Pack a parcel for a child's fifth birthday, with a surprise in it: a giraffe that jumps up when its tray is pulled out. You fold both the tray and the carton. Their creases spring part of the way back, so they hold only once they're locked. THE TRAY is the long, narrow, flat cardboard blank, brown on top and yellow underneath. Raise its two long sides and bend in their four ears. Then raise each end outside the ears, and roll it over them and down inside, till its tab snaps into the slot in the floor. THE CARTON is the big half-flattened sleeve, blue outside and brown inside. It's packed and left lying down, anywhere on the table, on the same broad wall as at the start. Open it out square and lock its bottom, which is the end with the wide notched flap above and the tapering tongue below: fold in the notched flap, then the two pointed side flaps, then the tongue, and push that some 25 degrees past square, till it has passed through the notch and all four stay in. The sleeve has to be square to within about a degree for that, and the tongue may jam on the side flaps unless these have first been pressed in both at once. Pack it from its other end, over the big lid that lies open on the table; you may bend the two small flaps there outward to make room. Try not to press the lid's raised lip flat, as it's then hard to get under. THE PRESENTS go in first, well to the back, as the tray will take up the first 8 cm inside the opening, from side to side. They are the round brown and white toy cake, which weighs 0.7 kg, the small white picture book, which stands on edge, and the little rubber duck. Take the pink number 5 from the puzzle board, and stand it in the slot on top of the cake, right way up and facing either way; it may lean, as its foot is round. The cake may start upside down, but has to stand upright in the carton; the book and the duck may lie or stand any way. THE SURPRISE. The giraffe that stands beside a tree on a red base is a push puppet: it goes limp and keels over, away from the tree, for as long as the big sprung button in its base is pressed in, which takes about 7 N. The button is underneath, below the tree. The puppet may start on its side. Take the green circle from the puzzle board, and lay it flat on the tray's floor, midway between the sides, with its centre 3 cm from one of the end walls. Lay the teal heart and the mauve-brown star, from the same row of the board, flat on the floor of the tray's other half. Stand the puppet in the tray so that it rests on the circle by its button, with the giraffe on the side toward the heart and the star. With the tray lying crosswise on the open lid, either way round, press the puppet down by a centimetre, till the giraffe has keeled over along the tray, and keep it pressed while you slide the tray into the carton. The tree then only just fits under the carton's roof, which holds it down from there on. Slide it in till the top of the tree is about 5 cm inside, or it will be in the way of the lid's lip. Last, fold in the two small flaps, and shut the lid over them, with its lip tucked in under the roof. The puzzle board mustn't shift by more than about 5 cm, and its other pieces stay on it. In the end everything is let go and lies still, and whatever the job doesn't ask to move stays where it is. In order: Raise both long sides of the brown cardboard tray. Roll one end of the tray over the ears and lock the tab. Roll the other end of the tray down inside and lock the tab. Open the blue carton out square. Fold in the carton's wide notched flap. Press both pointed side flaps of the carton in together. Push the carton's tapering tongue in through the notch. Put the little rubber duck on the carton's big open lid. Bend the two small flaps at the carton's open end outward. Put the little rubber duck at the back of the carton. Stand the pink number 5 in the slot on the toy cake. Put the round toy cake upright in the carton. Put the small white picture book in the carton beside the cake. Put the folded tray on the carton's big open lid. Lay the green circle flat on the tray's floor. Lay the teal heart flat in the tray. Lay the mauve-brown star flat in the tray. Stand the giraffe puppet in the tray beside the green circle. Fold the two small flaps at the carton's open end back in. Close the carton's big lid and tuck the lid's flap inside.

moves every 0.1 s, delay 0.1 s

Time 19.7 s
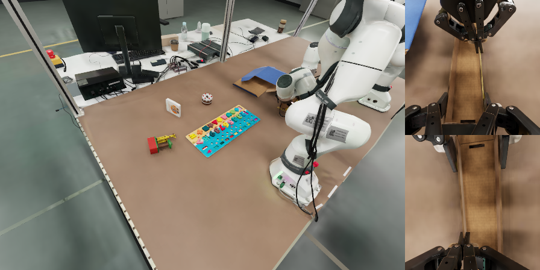C548 R676686507511599487435517574013e757554562 L652687493549574545568500426059e628539408

R504484504 L498501501
R506479506 L497502501
R508480506 L498503500
R509486510500499502508 L499505500
R510491515502498506508 L499506501
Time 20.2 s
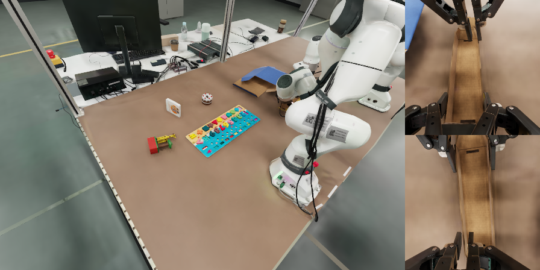C548 R676678510510599488435516574016e762549561 L652687493549574545568500427059e628539408

R512495518502498508514 L499507501e509505503
R512495517503499508508 L499508501e510505503
R508496510501499504506 L499506501
R507497508501499504508 L499506501
R506498507501499504508 L498505502
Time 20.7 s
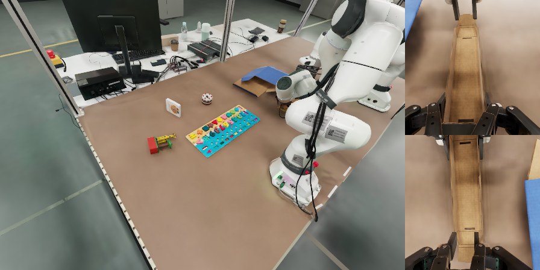C548 R679674518498600492432505574033e771541559 L652689493549574545568500426059e630540409

R507497511502499505506 L499506501
R507498506501499503500 L499505501
R506499503500499501513 L498504501500499500493
R508501504500500499513 L498503500500500500493
R507501503500500499511 L498503500500500501495e508502500
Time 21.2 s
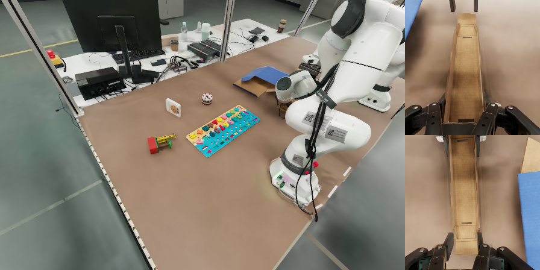C548 R681673522493600494432500573047e775538558 L652690493549574546568500427057e631541409

R507500502500499500514 L498503500e509502499
R508500503499499500513 L498503499
R508500504499500500510 L499503499
R505501501 L498503499
R503501498 L498503499
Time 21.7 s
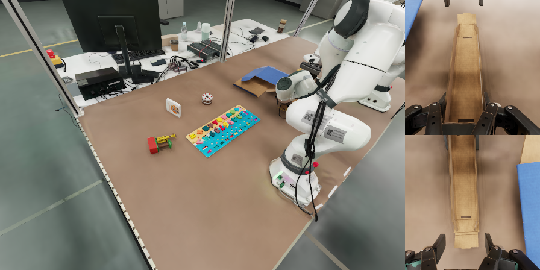C548 R683673524493600494432499573066e777537558 L652690493549574546568500427057e632541408

R503501498 L498503499
R503501499 L498503499
R502500499 L498503499
R502500499 L498503499
L498503499
L498503499
L498503499
L498503499
L498503499
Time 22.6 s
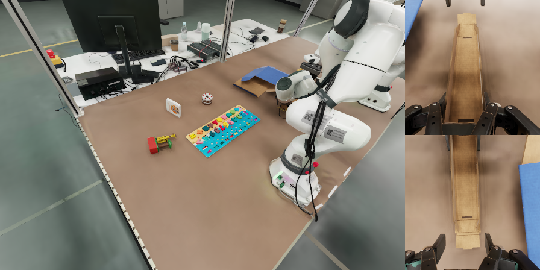C548 R684673523493600494432500573066e777537558 L652690493549574546568500427057e632541408

L498503499
L498503499
R499508499 L498503499
R497516499 L498503499
R495522498 L498503499
R493520498 L498503499
R495516500 L498503499
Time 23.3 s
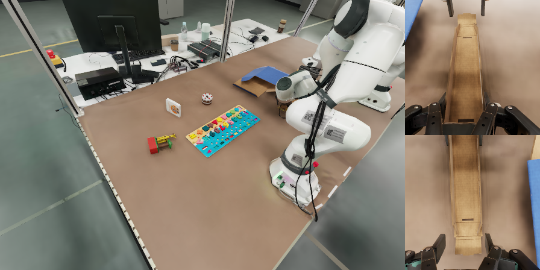C548 R683680523494600494432500573066e773540560 L652690493549574546568500427057e632541408

R497514499 L498503499
R498513499 L498503499
R498513500 L498503499
R498508500500500500490 L498503499e508502499
R498503500500500500490 L498503499e509503499
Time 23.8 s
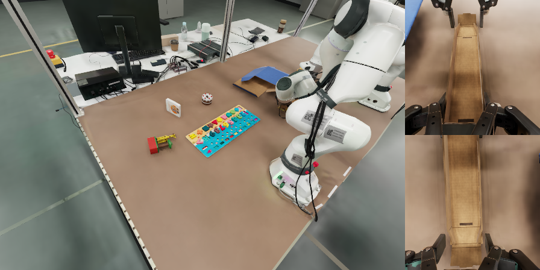C548 R683686523494600494432500573063e769543561 L652690493549574546568500427057e633541408

R498499500500500500484 L498503499
R499498499500500500491 L498503499
R500498500500500500484 L498503499
R500498500500500500490 L499503499
R500498500500500500483 L499503499
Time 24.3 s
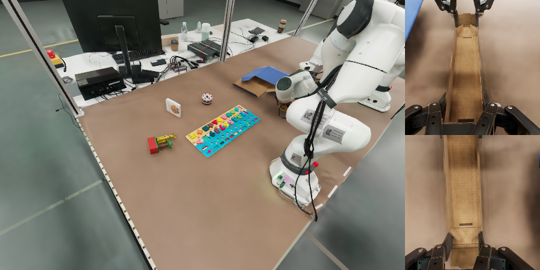C548 R683685523494600494432500573037e769543561 L652690493549574546568500427057e634541408

R500498499500500500491 L499503499
L499503499
R500500499500500500507 L499503499
R501487500500500500507 L499503499
R501474500500500500505 L499503499e507503499
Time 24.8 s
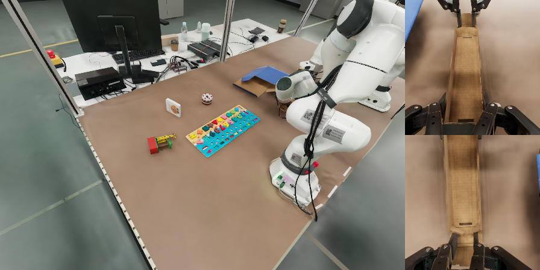C548 R682683523494600493432500573034e771542561 L652690493549574546568500427057e635541408

R505476504494512499500 L499503499e508503499
R509488505486525499500 L499503499
R511500508481530499491 L499503499
R511500509481531500491 L499503499
R511498505482532499488 L499503499
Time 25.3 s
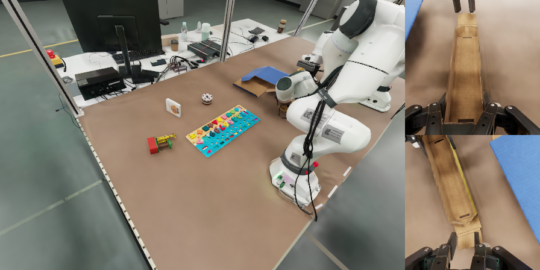C548 R685676526490597478462517591029e779539565 L652690493549574546568500427057e636542407

R511498505482532500495 L499503499
R511499507481532500491 L499503499
R510499507481532500500 L499503499
R510498507481532500487 L499503499
R509497506482532500490 L499503499
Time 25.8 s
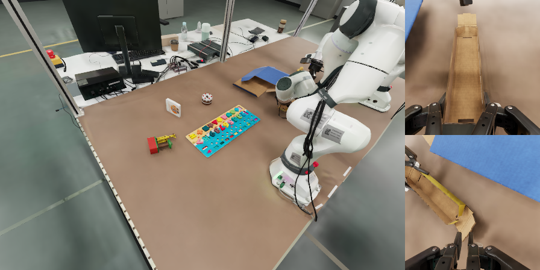C548 R691676531470585457524551583013e792545581 L652690493549574546568500427057e637542407

R508500506482532500493 L499503499e507503500
R508502506481532500500 L499503499e508503499
R504512502487520502500 L499503499
R501520499493508503500 L499503499
R493523496496502502494 L499503499
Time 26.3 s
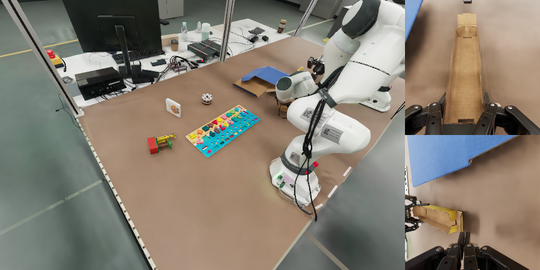C548 R695679534451573453553568551005e800556595 L652690493549574546568500427057e638542407

R488518493498501503514 L499503499
R485508488499500502508 L499503499
R484499485500500501510 L499503499
R481494485500500500507 L499503499
R483496486500500499507 L499503499
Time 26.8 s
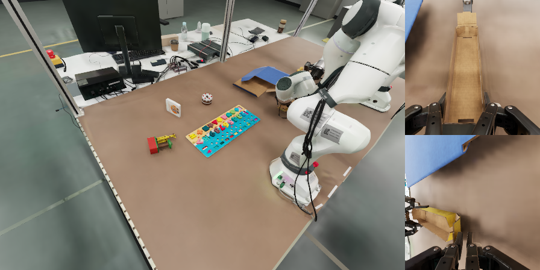C548 R688683528448570452551571548014e792566599 L652690493549574546568500427057e638542407

R485499487500500499513 L499503499
R485499488500500500509 L499503499
R486499488501501499506 L499503499
R487500488502501497500 L499503499e507503499
R488501490504500496500 L499503499e508503499
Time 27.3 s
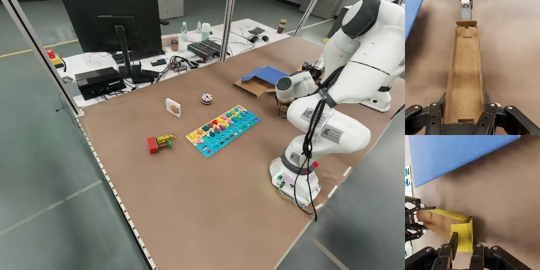C548 R682682522449571452552570549028e783563594 L652690493549574546568500427057e638542407

R487501490505500495500 L499503499
R491503493507500491500 L499503499
R495505496510500488500 L499503499
R497504498513500486495 L499503499499500500514
R497505498514501485495 L499503499499500500505
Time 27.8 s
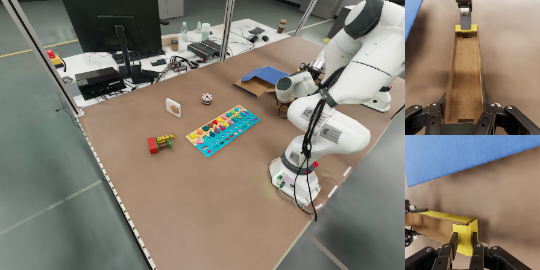C548 R679683519462585464562552559026e772548570 L652690493549574546568500427057e640542406

R498507499514501485495 L499503499
R499509500512500487500
R498507502509500490500
R498507503511501489500
R498507504513501486500
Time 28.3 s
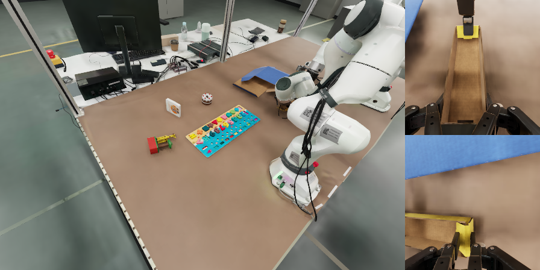C548 R679685518480596480570528566021e767538541 L651690493549574546568500427062e640542406

R499508501515500484500
R498508502515500484500
R498507506509500491493 Le507502499
R499504505504500497493 Le507503499
R502501504500500501483
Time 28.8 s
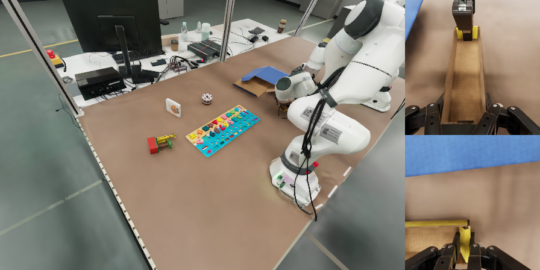C548 R679688519501600500573500569014e763540529 L651690493549574546568500427062e640542406

R502500503500500501488
R501501501500500500491
R501501501500500500493
R501501501500500500493
R500501501500500500493
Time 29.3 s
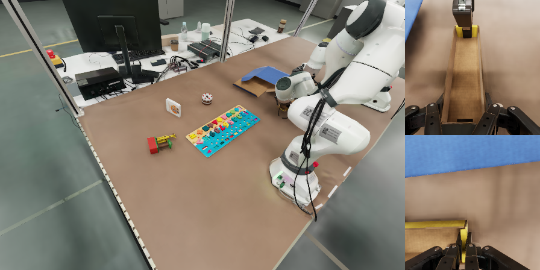C548 R680688520500600500573500568010e763540529 L651690493549574546568500427062e641543406

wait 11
L500499500500500500506
L500496500500500500506
L496488496500500500505
L493478493
L490473490
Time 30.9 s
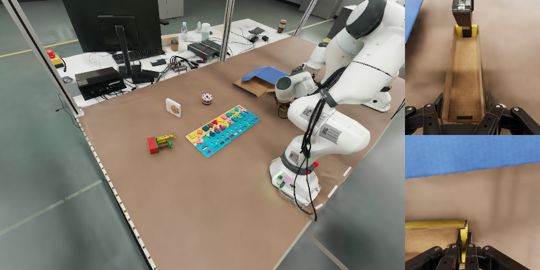C548 R679688520500600500573500568010e763540529 L650687491548575546568500427068e639540404

L490474489499500500500
L490481490491500509500
L492485490484501516500
L499488497488500513500
L498493498491500509500
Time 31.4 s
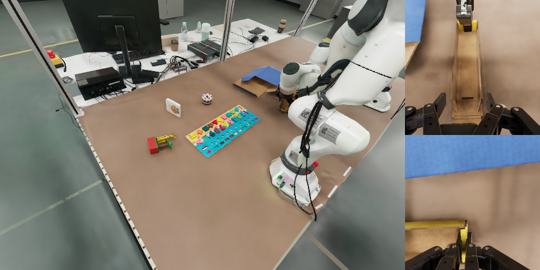C548 R679688520500600500573500568010e763540529 L645679487536587533568500427068e632534395

L493495496492500509500
L495492497490500511500
L497491495490500510500
L494493495490499511500
L495492496490499510500
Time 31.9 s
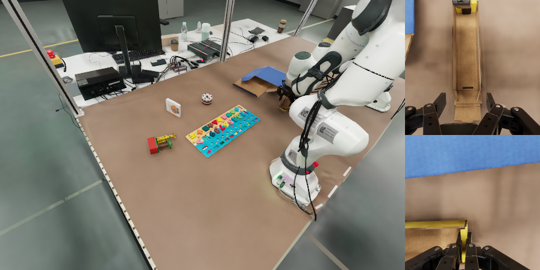C548 R679688520500600500573500568010e763540529 L642677484519597518568500427068e634533392

L497492496490500510500
L496492496490500510500
L496494500494499507500
L500496501
hold
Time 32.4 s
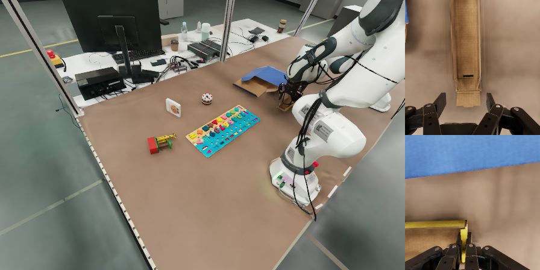C548 R679688520500600500573500568010e763540529 L640675483506600505568500427068e636533390

hold
L502498501
L502498501
L502499501
hold
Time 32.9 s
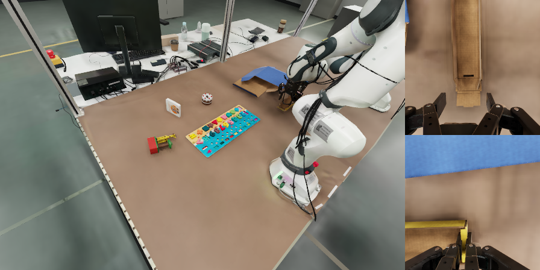C548 R680688520500600500573500568010e763540529 L640675483506600505568500427068e636533390

Le495499501
Le495499501
hold
hold
hold
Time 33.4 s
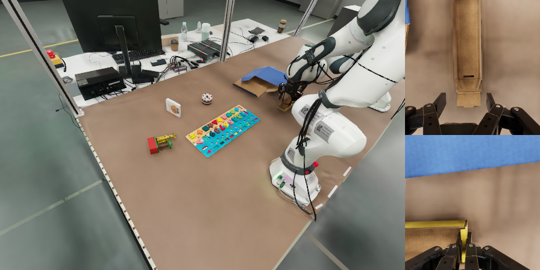C548 R680688520500600500573500568010e763540529 L640675483506600506568500427068e635532391

hold
hold
hold
L501508500
L502516502
L502521503
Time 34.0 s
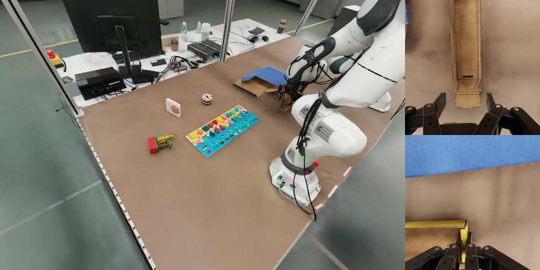C548 R680688520500600500573500568010e763540529 L640677483506600505569499427068e636533392

L503519504
L503514503
L501513502
L500513502
L501513502
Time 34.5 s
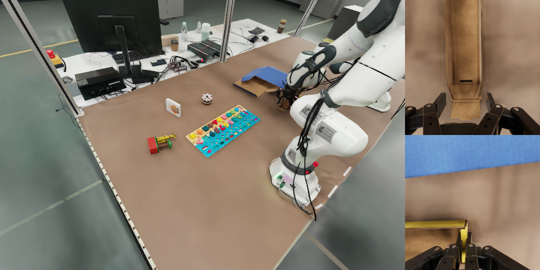C548 R680688520500600500573500568010e763540529 L641685483506600505569500427068e641537397

L500508502501501500489
L500502502501501500489
L500498501500500500482
L500498500500500499490
L500498500500500500482
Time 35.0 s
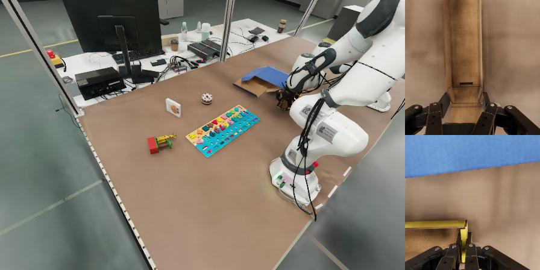C548 R680688520500600500573500568010e763540529 L641687484506600506568500427048e643539398

L501498499500500500490
L501498500500500500482
L500498500500500500490
L500498500
L500499499499500500507
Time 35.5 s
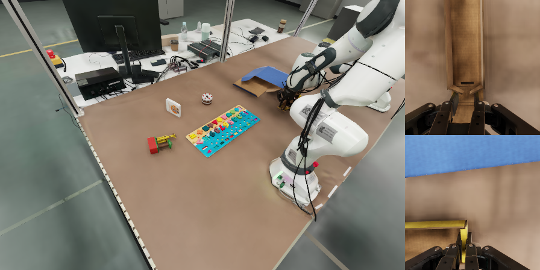C548 R680688520501600500573500568010e763540529 L641686484506600506568500427028e641537397

L500486499499500500507
L500473499500500500507
L497475495499488493496
L492488490497475486500
L487499490497470483491
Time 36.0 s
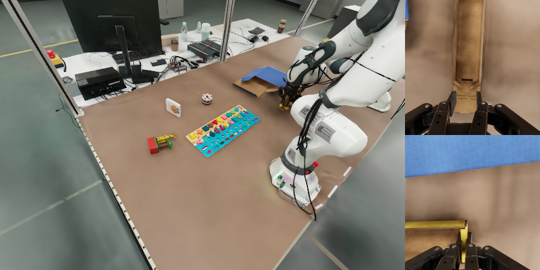C548 R680688520501600500573500568009e763540529 L639678482515599506580492441031e634533393

L493499491497469482495
L494499490498469481490
L492500490498468482495e478494498
L492499491498468482491
L491499492498468482500
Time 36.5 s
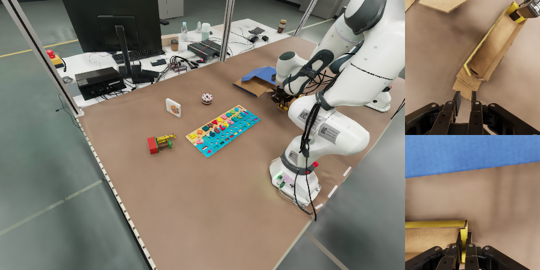C548 R680688520500600500573500568009e763540529 L635677478537591516593464491021e625530392

L492499492498468482485
L491500491498469482489
L492500492499469482490
L491502494499468482500
L496512497501480487500
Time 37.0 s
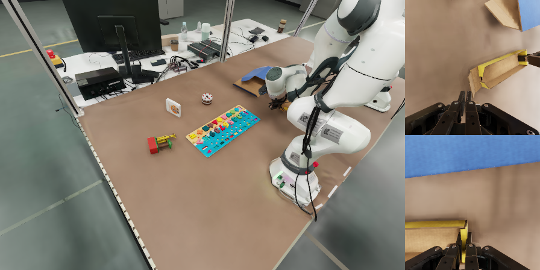C548 R680688520500600500573500568009e763540529 L629677473549577542560436547006e619529391

L500521500503492493500
L503524507503498496500
L507520510503500498494
L513506515502500499514
L514497517501499500507
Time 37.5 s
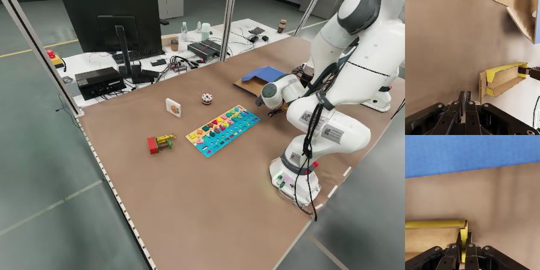C548 R680688520500600500573500568009e763540529 L632686474552571547552429549004e625533399

L516493518501499500516
L515496516500500501507
L514498515500500501514
L514499516500500500508
L513499514499500501506e505503504
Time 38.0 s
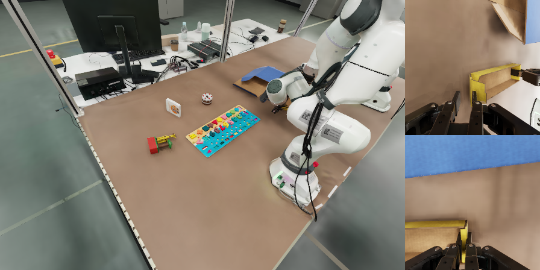C548 R680688520500600500573500568009e763540529 L639683481552571548552430548025e628534399

L511500513498500503500e505503503
L511500513497500505500
L512500512496500505500
L508503507493500508500
L505504506490500511500
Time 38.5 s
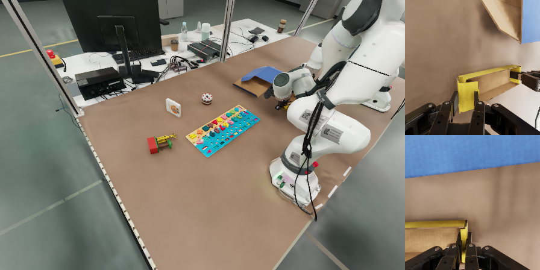C548 R680688520500600500573500568009e763540529 L645683486546578542557438553028e632536400

L502505504487500514495
L502506503486500515495
L501506502486500515495
L501506501486500515500
L500507500486500515500
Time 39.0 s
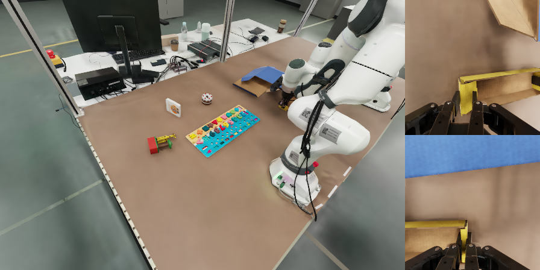C548 R680688520500600500573500568009e763540529 L645686487524595522570468564022e639538400

L499508501486500516500
L499508501486499516500
L499507501486499516500
L498504501492500509492e515511503
L497501501497500503492e501503503
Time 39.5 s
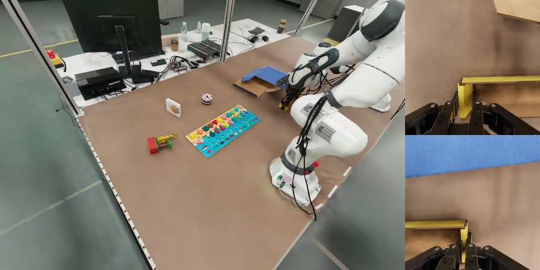C548 R680688520500600500573500568009e763540529 L646689487499600500573501568020e650544400

L495499499500500499483
L498499499500501500489
L500501498500500500491
L500501499500500500494
L500500499500500500494
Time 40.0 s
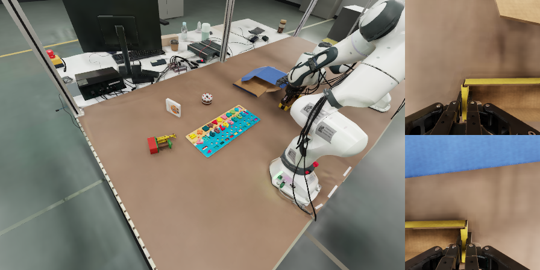C548 R680688520500600500573500568009e763540529 L644689486500600500573500568009e650544400

L500500500500500500494
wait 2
R500499500500500500514
R500498500
R500498500500500500512
R501497500
